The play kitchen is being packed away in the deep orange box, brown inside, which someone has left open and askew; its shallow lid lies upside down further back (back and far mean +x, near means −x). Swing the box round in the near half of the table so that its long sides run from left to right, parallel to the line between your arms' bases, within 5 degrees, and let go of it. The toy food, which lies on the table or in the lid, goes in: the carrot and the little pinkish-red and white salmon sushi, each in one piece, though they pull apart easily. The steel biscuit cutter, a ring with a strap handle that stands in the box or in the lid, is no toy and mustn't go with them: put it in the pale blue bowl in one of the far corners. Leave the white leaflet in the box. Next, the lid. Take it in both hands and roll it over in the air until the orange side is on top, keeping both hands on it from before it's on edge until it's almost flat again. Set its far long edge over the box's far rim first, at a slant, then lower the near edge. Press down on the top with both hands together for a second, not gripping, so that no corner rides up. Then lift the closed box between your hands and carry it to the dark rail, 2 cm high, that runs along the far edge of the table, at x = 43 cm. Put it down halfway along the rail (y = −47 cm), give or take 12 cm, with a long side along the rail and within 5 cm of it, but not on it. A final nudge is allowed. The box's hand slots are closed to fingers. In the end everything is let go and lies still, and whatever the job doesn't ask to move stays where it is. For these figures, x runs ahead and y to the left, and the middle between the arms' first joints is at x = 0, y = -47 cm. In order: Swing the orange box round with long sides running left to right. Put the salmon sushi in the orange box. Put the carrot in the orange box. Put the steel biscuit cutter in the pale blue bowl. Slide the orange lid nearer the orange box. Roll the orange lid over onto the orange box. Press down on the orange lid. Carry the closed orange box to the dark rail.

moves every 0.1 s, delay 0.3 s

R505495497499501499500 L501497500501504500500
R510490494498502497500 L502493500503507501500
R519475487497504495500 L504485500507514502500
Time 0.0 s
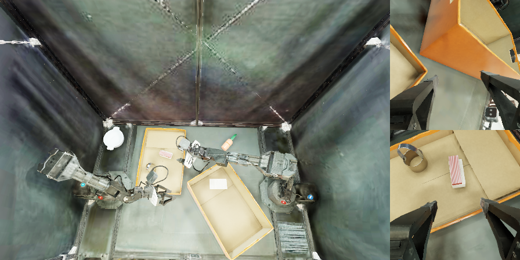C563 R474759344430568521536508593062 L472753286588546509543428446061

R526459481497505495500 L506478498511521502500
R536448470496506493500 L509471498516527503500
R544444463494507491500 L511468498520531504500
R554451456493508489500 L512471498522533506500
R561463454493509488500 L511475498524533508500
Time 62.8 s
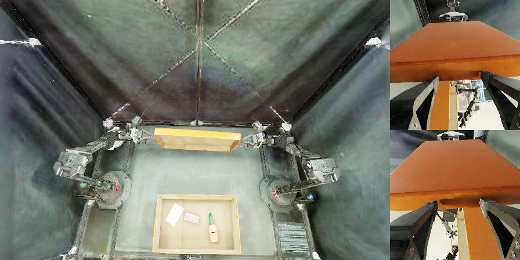C563 R550734350400501490500598519061 L449730351599502487500402482061

R486489465533473485500 L512479458540526512500
R484489463531476484500 L512479457538523513500
R483490461527481484500 L512480456534518513500
R483491461523485485500 L512481455530514512500
R483493461517491489500 L512483457524510508500
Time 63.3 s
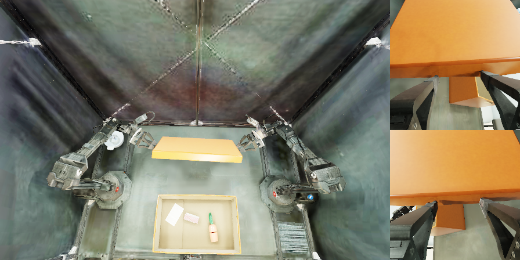C563 R550729339416537461500572569061 L448727338584538460501427432061

R483494462512494492500 L512484459519507505500
R483496462506497495500 L511487461513503501500
R483499461501499497500 L511489462508501498500
R483500461498500498500 L511492464504499496500
R483501462497501497500 L511494465503498495500
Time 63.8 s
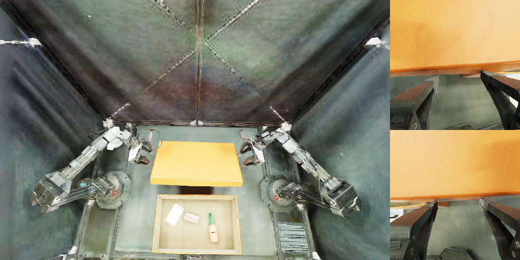C563 R549726322436570468499541591061 L447725319564570467498458409061

R483502464497501497500 L510495467502498495500
R483502466497501497500 L511494468502498495500
R483503468497502497500 L511495471501497495500
R483504469497502497500 L511495473501497494500
R483504470497502497500 L512494475501496494500
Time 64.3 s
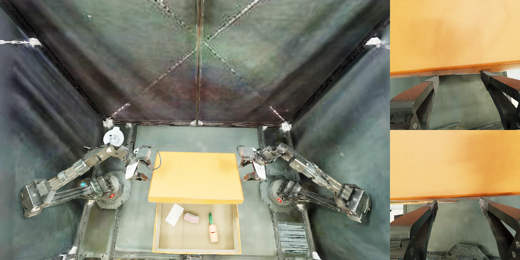C563 R548725306441576473499533595061 L447725302562573471496466406061

R483504472498502496500 L512494476501496494500
R482504473499502496500 L512494477501496493500
R482504474500503497500 L512493478502497493500
R481502476500503498500 L512493479502497493500
R481500477500502498500 L512493479502497494500
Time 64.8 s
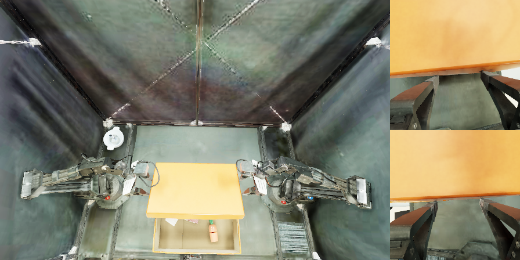C563 R548725292445580475500530595061 L446727288562574473496469405061

R480500478501502498500 L512493480502498494500
R480500478501503498500 L512494480502499494500
R480501479501503498500 L512496482502498494500
R480502481502503498500 L512496482502498494500
R480502485502503498500 L512496486501499495500
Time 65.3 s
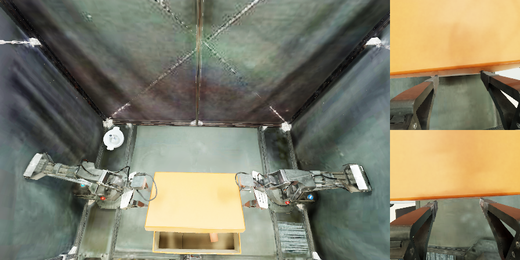C563 R548725280448582477500527596061 L446728276564573474495471404061

R480502488502503499500 L513495490501499495500
R481502495501503499500 L513495497501498496500
R481503499501503500500 L513493501501497495500
R481503502501503500500 L513492504501497495500
R481503502501503499500 L513493504501497496500
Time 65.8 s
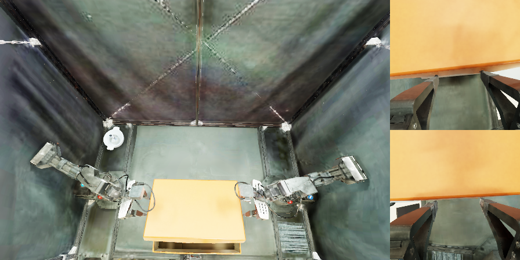C563 R547725272450584478501526597061 L446729268564572474493472404061

R481503502501503500500 L513493504501497496500
R481503502501503500500 L513492505501497496500
R481503502501503500500 L513492505501497496500
R481503502501503500500 L513492505501497496500
R481508499501503499500 L513498501500498495500
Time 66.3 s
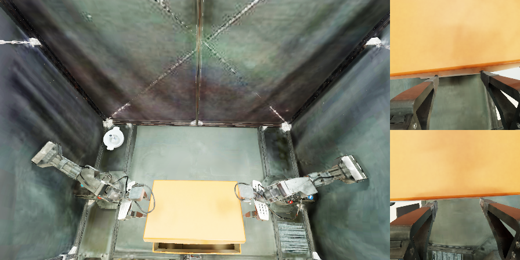C563 R547725271450584478500525597061 L446729268564572475494472404061

R481513495501503499500 L513504498500498495500
R481521489501503499500 L512513490500498494500
R482529484501503498500 L513519486500497493500
R482530483502503497500 L513517485501498493500
R482527485502502498500 L513513487501498494500
R484520489502503499500 L515504491501498494500
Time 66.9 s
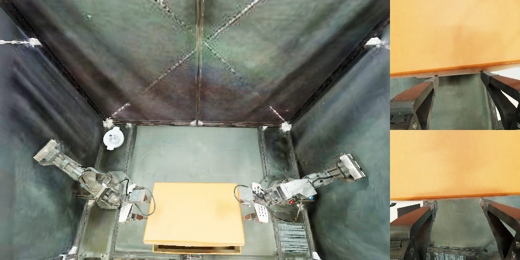C563 R547727268450584478501526597061 L446734264565572474494471404061

R485514492502503500500 L517497494501498495500
R488512494503503500500 L519492497501498495500
R490511495503503499500 L520490498500497495500
R491511496503502499500 L521488498499497495500
R491511498503502499500 L522485498499497494500
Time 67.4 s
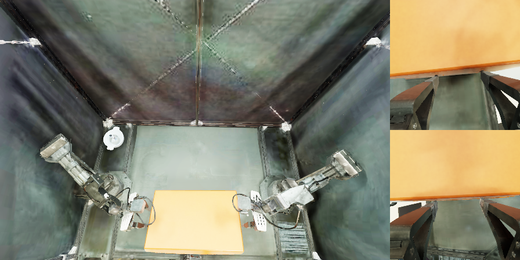C563 R547732262451584478501526597061 L446742258565572474493472404061

R492514499503502500500 L522483500499497495500
R492516500503502502500 L521482501499497497500
R493520500503501504500 L520483502499497499500
R494525500503502505500 L519484504499496500500
R493525500504501504500 L518487504500496500500
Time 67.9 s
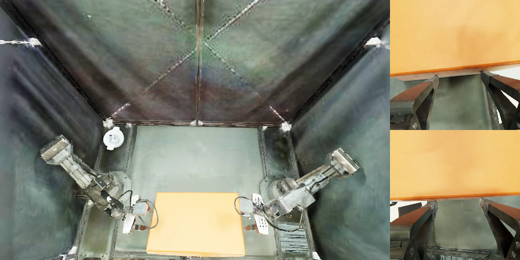C563 R549734259451584478502526597061 L448744256564573475493474404061

R493524500504501503500 L517489503500496500500
R492523500506501501500 L516493503501496499500
R492520499508501500500 L515495503503496497500
R492520498511501499500 L515498501506497496500
R491520497513500499500 L514499499509498495500
